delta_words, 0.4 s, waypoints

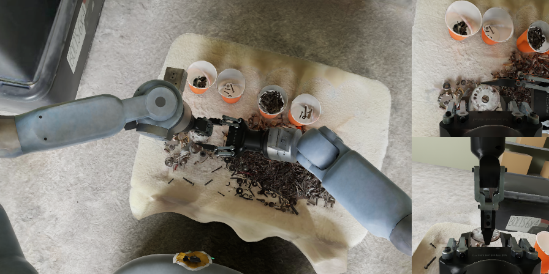R -14 1185 341, -87 42 25, 21 -15 97, 51. L -16 1178 343, 25 96 10, 95 -22 -23, 51. Camera 1302, 0 96 27, 100 0 0

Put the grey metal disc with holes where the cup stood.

R right 0 tipaway 0 close 8 L near 1 tipaway 0 open 12
